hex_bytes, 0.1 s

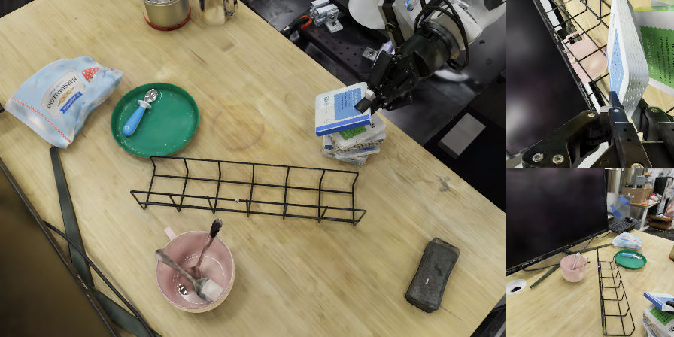R 203 610 431, -72 37 -59, 53 84 -11, 13. Camera 757, 0 89 45, 100 0 0

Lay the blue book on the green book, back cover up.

7FE8267DD800800800FFF
